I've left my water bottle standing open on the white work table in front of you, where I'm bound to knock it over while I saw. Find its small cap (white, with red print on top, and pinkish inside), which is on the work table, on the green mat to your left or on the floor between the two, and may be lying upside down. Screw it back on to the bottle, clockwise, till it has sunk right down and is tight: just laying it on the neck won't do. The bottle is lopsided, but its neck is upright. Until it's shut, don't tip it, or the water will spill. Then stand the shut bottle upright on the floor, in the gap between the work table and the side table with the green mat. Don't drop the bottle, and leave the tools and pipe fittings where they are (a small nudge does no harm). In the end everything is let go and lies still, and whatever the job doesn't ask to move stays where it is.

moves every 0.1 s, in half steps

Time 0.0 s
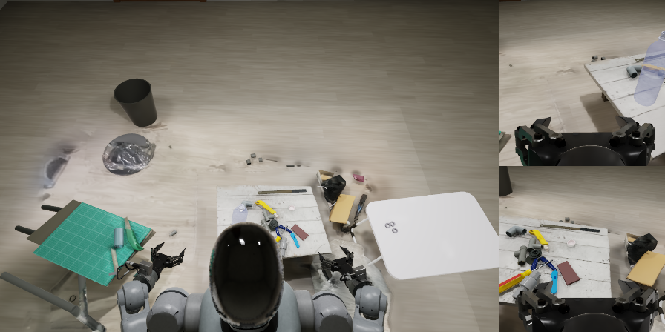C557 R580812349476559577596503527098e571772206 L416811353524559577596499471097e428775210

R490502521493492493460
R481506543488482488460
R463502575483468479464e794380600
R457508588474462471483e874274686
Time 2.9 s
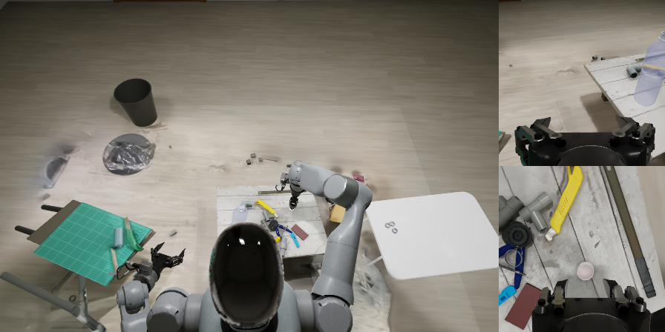C557 R550843414500600499529501596053e576703356 L416811353524559577596499471097e428775210

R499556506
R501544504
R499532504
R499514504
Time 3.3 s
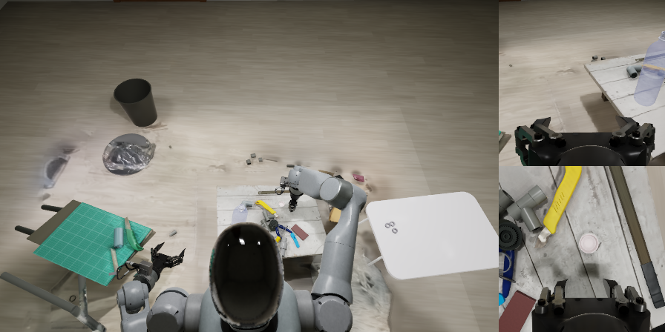C557 R551851415500600500528500596053e574709357 L416811353524559577596499471097e428775210

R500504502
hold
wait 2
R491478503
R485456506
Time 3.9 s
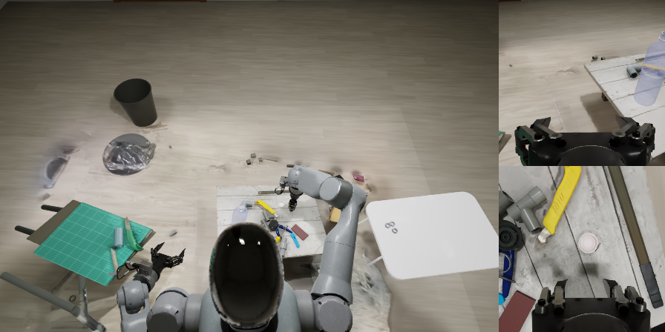C557 R550850415501600500528500596053e574709357 L416811353524559577596499471097e428775210

R461464514500500502500
R444488517
R438510518
R442518521
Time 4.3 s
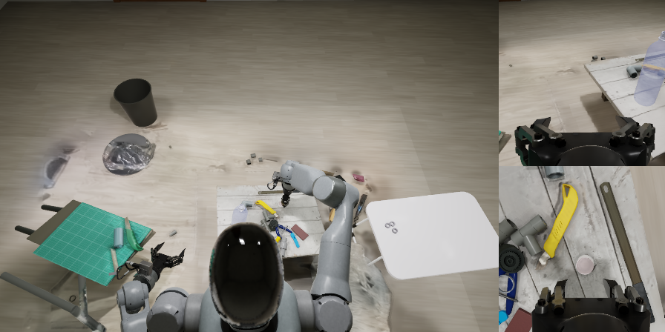C557 R540846419500600500528500596053e568709359 L416811353524559577596499471097e428775210

R465526512
R487530504
R500520498
R500506498
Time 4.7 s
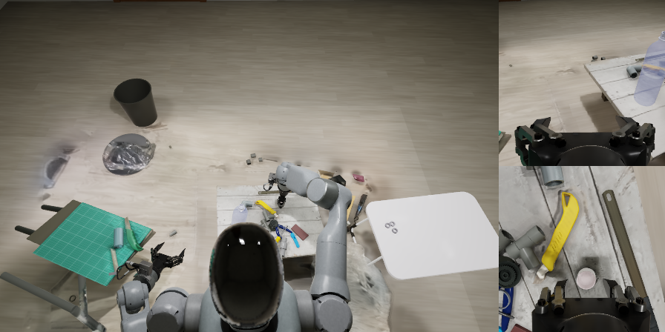C557 R537851420500600499528501596053e565714360 L416811353524559577596499471097e428775210

hold
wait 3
R500504502
R500506502
R500510500
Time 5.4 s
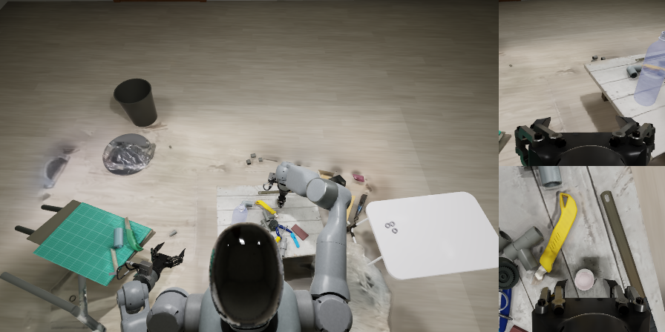C557 R537851421500600500528500596053e565714360 L416811353524559577596499471097e428775210

R500512498
R500510498
R500510498
R502512500
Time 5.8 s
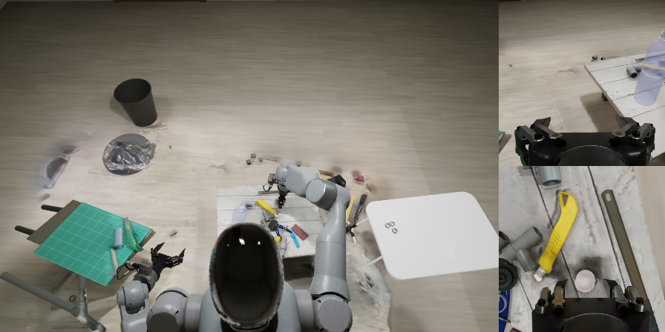C557 R537853421500600500528500596053e564715360 L416811353524559577596499471097e428775210

R502510498
R500508498
R500510500
R500510498
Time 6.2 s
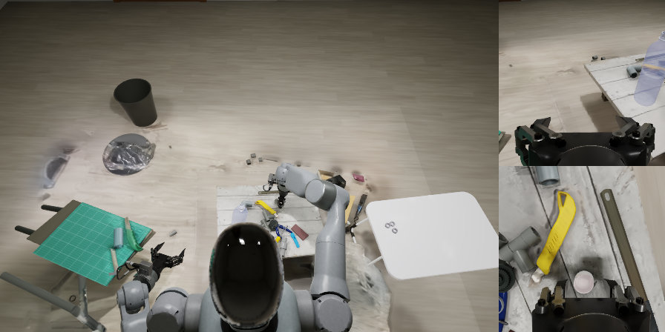C557 R537854421500600500528500596053e564716360 L416811353524559577596499471097e428775210

R501514496
R500500500
R500500500
hold
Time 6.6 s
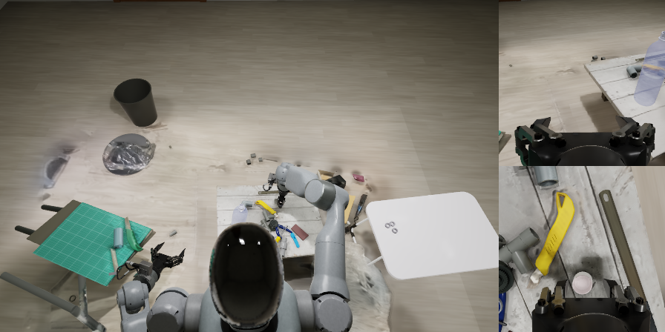C557 R537854422499600500528500596052e563717360 L416811353524559577596499471097e428775210

hold
R500502498500500500460
R501500496500500500460
R501500496500500500460
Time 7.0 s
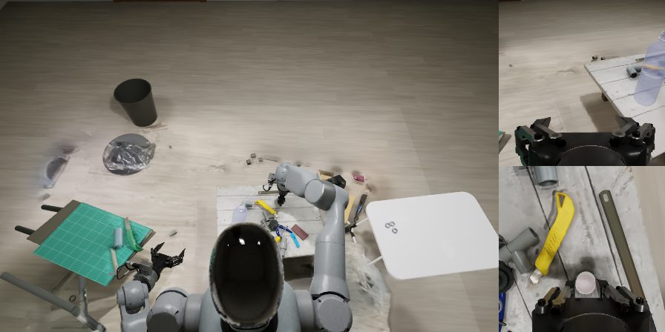C557 R537853422500600500528500596030e563717360 L416811353524559577596499471097e428775210

R500500498500500500471
R502500500500500500471
R502500500500500500471
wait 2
R500472500509498510490 L519490505497510495460
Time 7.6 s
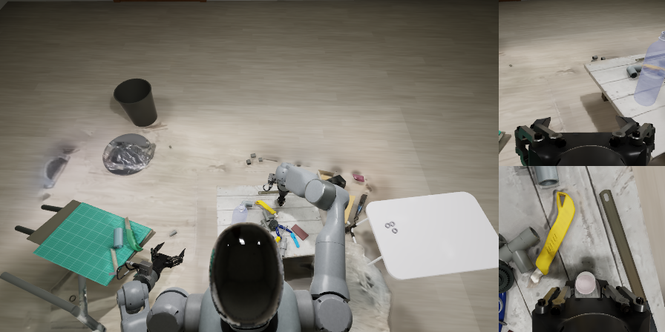C557 R537853422499600501528499596030e566715359 L417811353525559576595498470092e424774211

R498444502517494519490 L541480511494518489460
R498408498527490533490 L561464522490528484466e364478538
R494390489534486540490 L577456525485536479486e276404552
R488390463535486542490 L582460520483542481500
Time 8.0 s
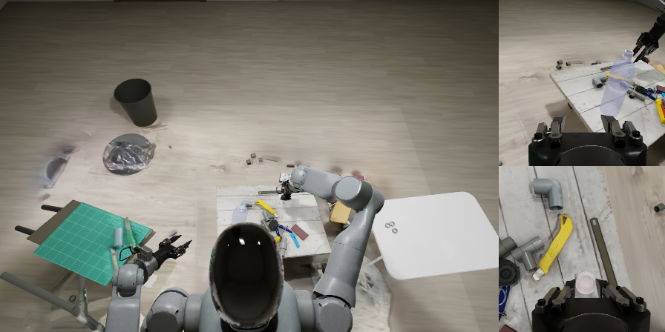C557 R535834423475594522521483596030e587701350 L432802358549559564585482451054e396765221

R479400446535486542490e648466403 L581470516481542483500
R467410430533484544490e639492398 L577464523483540481500e357416630
R464410427533486546490 L577462525485540481500e385426643
R460412424535486544490 L577460527485538481500
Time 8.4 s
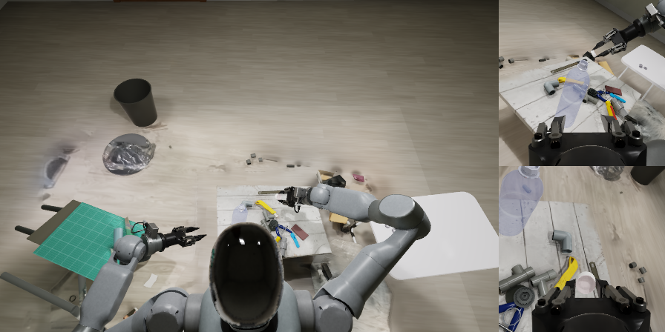C557 R528814411445573540517463591030e613698331 L450793362574556538563463431054e367746248

R461416418535486542490 L577460527485538479500
R459418416534486542490 L577460527485538479500e437336694
R459418418533486544490 L573464526483538481500e475232743
R459420416535486544490e551558427 L569470526482540485500
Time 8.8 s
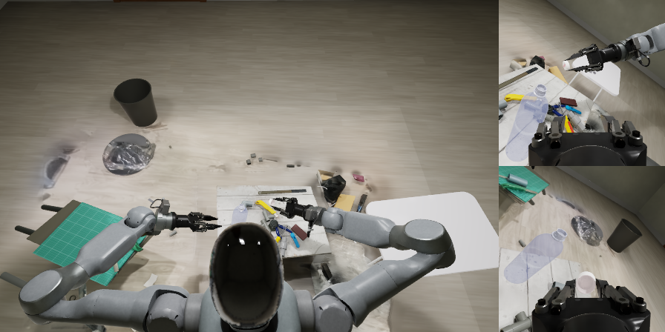C557 R518797395421540547521445581030e626705315 L468781367590543509533447422054e359715288

R459424416535488542490e538560443 L569474526482540485500e580346726
R457418420535488542490 L574474529485540483500
R457416420535486542490 L578466531485538481500
R461428431530486538490 L570466532489534482500
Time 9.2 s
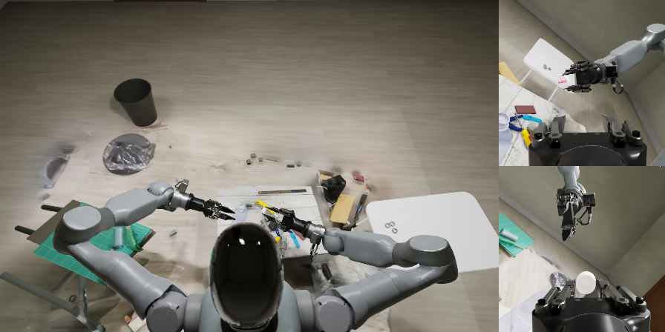C557 R509780378410501544532433567030e631716308 L484773371593529477502435424054e376697326

R466438439527488533490 L562468531490530484500
R473452457520490524490e496538512 L544480526492520488500
R479466468515492517490 L533484520495514491500e537530545
R490478488509498510490 L514494513497508495500e511524518
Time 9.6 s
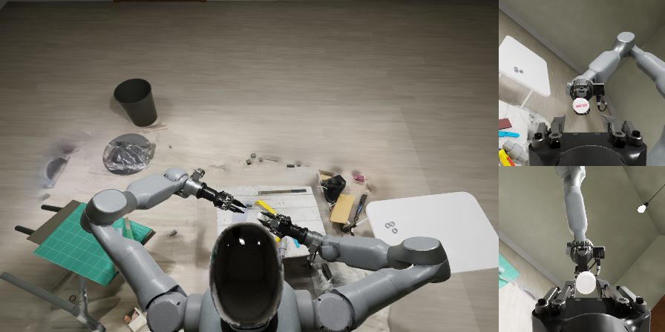C557 R505771369409481537539430559030e630722310 L492769374591520462485432429054e387700340

R496494499 L505498507
hold
hold
hold
L520506491482496509500
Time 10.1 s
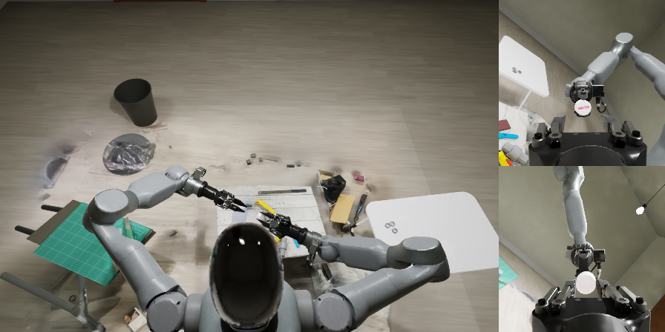C557 R504771369409481537539430559030e630723310 L493769375591519462486429431054e388702341

L540508480463492516500
L547508471463494514500
L543510475472494511500e509502508
L536508480485498508500e505504505
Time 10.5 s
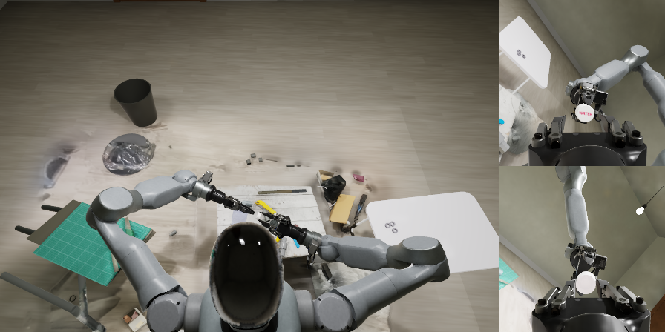C557 R504771369409481537539430559030e630723310 L502771371591520463497415448054e390701342

L534504481493500503500
L525504486
L518504487
L509502493
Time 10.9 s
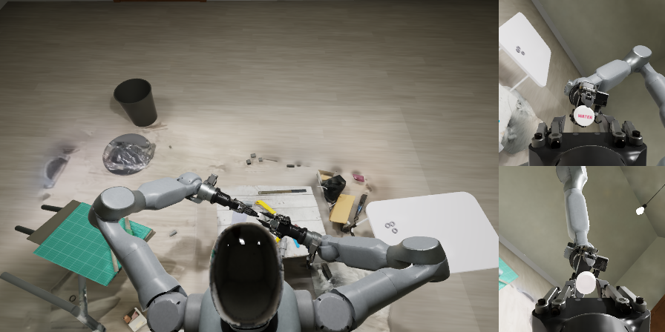C557 R504771369409481537539430559030e630723310 L506772369590520462498414449054e391701343

L505500497
L502500500500500498460
L502500500500500498460
L502500500500500500460
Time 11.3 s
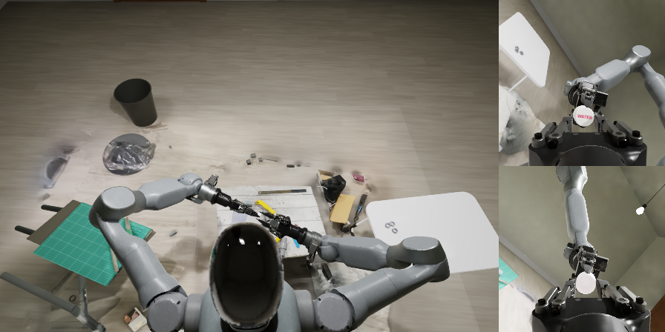C557 R504771369409481537539430559030e630723310 L507772368590519462497414449031e391702344

L500500500500500500471
L500500500500500500471
L500500500500500500471
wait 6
R500500500500500500536
R500500500500500500536
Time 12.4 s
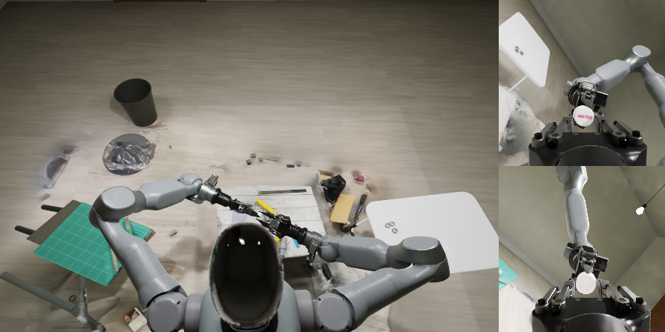C557 R504771369409481537539430559032e630723310 L507772368590519462497414449031e391702344

R500500500500500500532
R500500500500500500514
hold
R500500500
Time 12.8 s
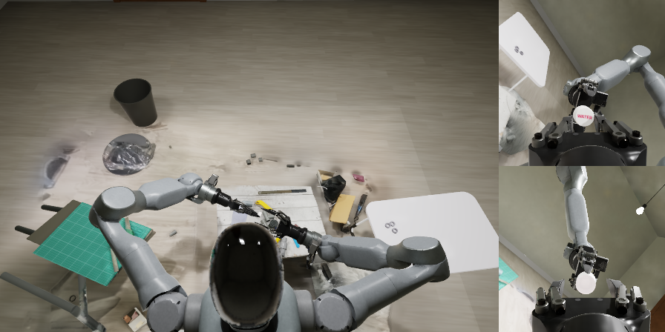C557 R504771369409481537539430559064e630723310 L507772368590519462497414449031e391702344

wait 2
R518504491
R535508484
R553526485492502499532 L478498511504502503490
R559538488484504499532 L456496521507506505490
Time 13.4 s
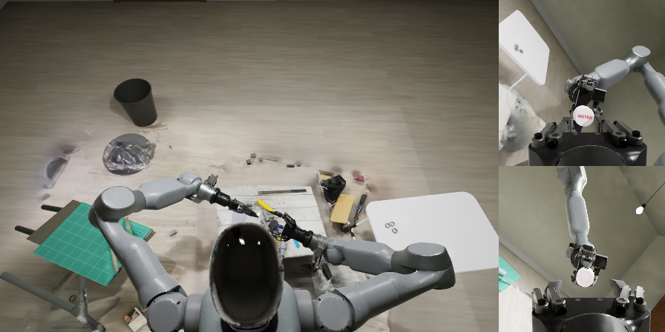C557 R511773366409481538540432562081e632722305 L504771369589521461497415448031e392700344

R532548501472506497523 L456508533522514516490
R502552514464508496507 L466524533532522526490
R479548515464506498500 L481524531538526529490
R472548511462504498500 L483526530538528529490
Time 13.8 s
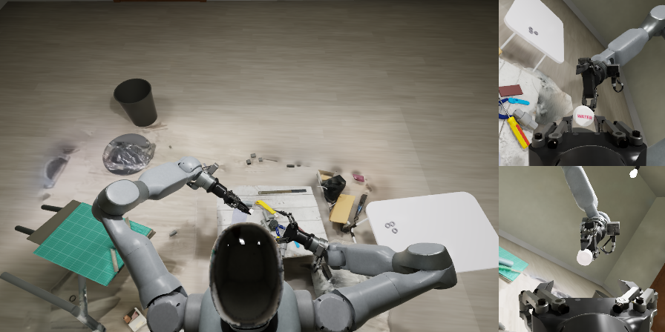C557 R512784370412493547543449574096e632721306 L497776374576546454501428430031e398693345

R469548513462502498500 L487526528538528529490
R467546513464502498500 L487526528536526528490
R467548513464504498500e487506530 L485526528538526529490
R467548513462504498500e488510522 L485526528538528529490
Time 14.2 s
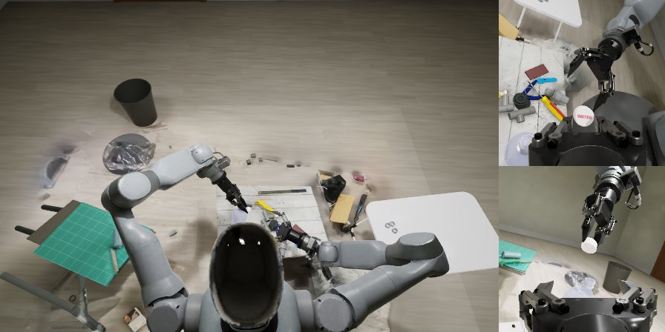C557 R507794374414509550546471584096e628720314 L494783380555572457498450414031e408684347

R471542517464504500500 L487522526536528528490
R471540517466504498500 L486524524536528528490
R471544517464504498500 L484522526536530528490
R469542517464502498500e483510528 L484520524536530528490
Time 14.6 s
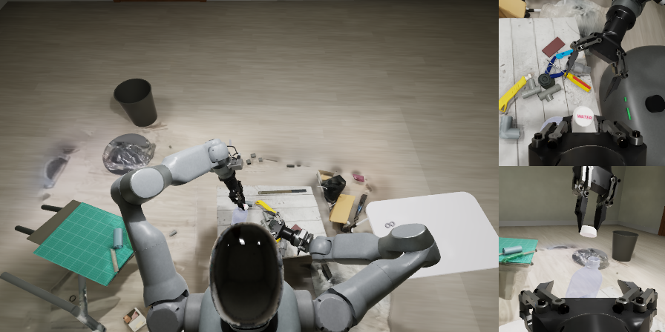C557 R502804378416523550550494587096e624720321 L491788386530591470487473405031e419675347

R469544517466502498500e484514524 L486518526536528528490
R472540524466506498500 L484516526536528528490
R472538520468504499500 L484516522532526526490e528478492
R475532514472502499500 L485514518527522523490e519488495
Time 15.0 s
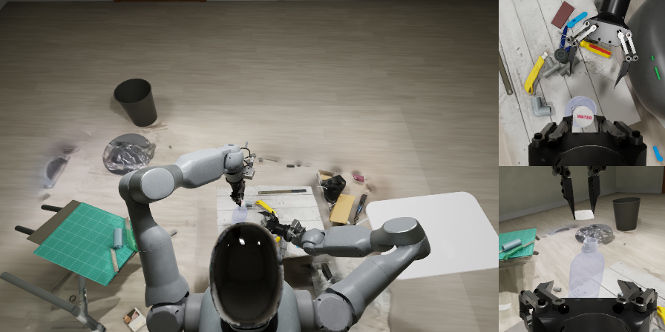C557 R497813382419536545553516583096e621722326 L487791392507599491472494404031e427668345

R482524513480502499500 L492510511520516515490
R487518508486500500500 L495506507514512513490
R491510503494500499500 L497502504507506507490
R498504502 Le495504503
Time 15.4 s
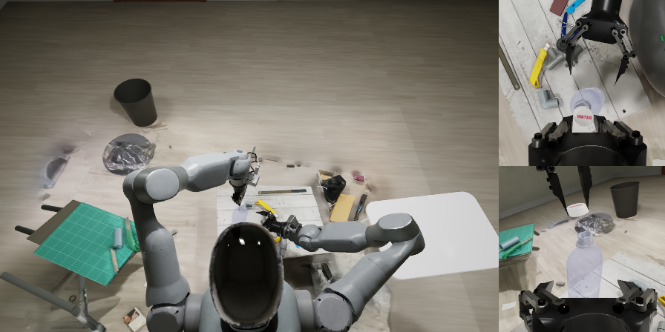C557 R495816384419541543554522581096e618722330 L486792394499600500466500406031e430666344

Le489506502
hold
hold
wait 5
R482510509
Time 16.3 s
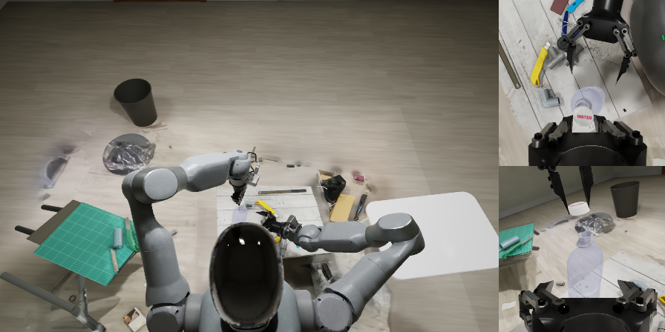C557 R495816384419541543554522581096e618722330 L486792394499600500466500406031e429667344

R462522520
R451524526
R451524528
R451524528500500502500
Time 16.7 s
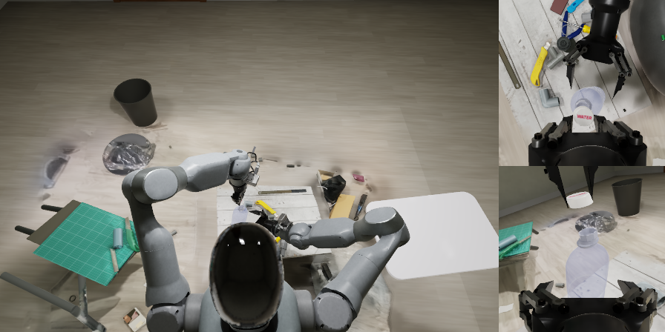C557 R485821388419541543554522581096e610727338 L486792394499600500466500406031e429667344

R450524530
R462518524e451506538
R470512519e458496534
R486510510
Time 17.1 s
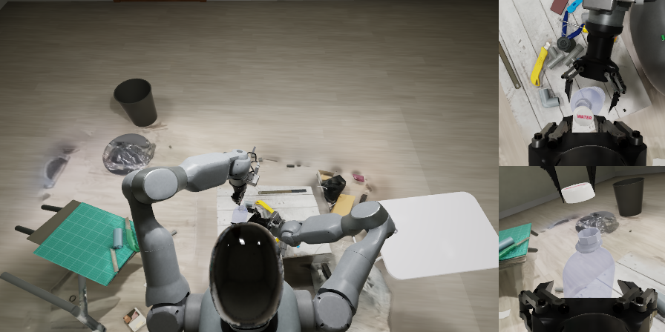C557 R478824392419540542554523581096e602729344 L486792394499600500466500406031e429667344

R497504504
R504502503500500500460
R502502502500500500460
R502500502500500500460
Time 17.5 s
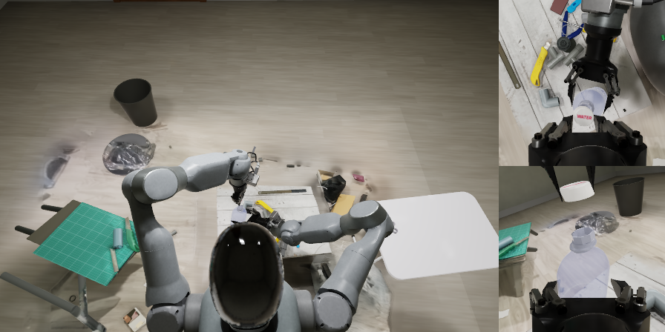C557 R478825393419540543554523581077e601729345 L486792394499600500466500406031e429667344

R500500500500500500460
R500500500500500500460
R500500500500500500460
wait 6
L498512498
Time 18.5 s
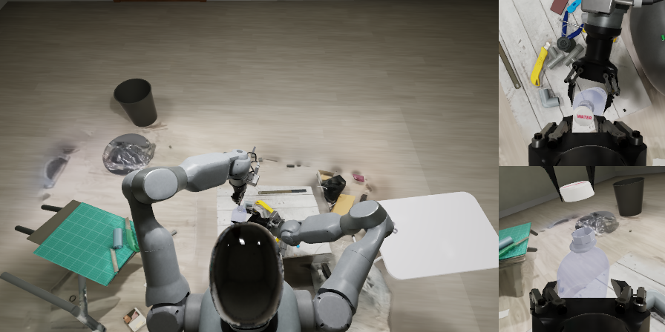C557 R478825393419540543554523581077e601729345 L486792394499600500466500406031e429667344

L496526497
L497540495
L495546495
L495534495e487526516
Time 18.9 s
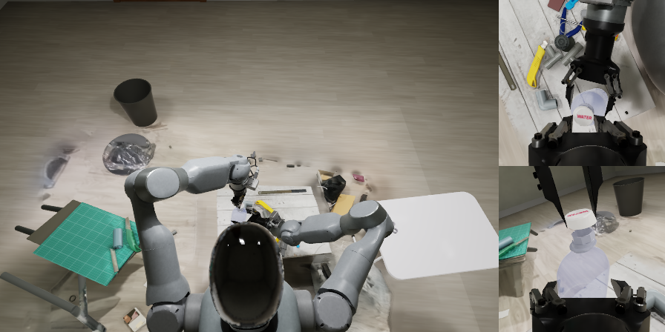C557 R478825393419540543554523581077e601729345 L486800393499600500466500406031e429671347

L496518497e486520510
L502508500
L502508500
L500508500
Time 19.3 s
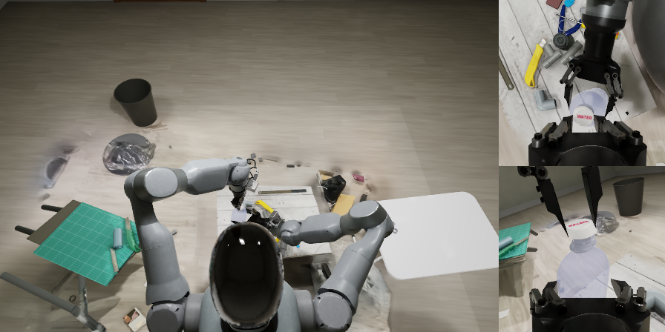C557 R478825393419540543554523581077e601729345 L485802393499600500466500406031e428673348

L500506500
hold
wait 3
L500500500500502500490
L500504500500506500490
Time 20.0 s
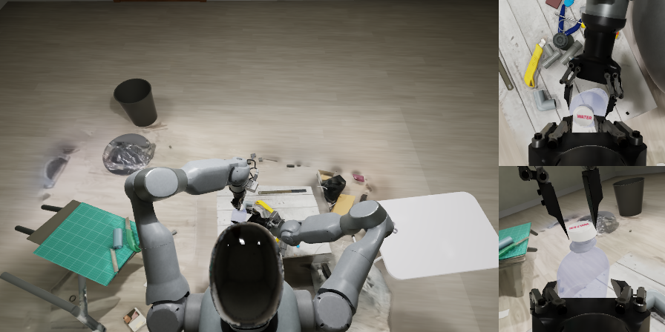C557 R478825393419540543554523581077e601729345 L485802393499600500465500406031e428674349

L500506500500514500490
L500508500500520500490
L500508500500534500490
L500508500500546500490e485518508
